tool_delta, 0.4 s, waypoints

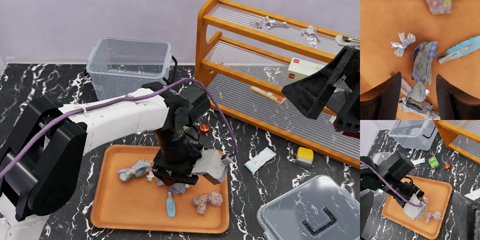R 204 373 376, -42 21 88, 82 49 28, 92. L -15 693 422, 22 97 -10, -39 -1 -92, 39. Camera 734, 0 76 65, 100 0 0

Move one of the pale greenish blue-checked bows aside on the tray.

R500500500500500500500 L489502514500496497501
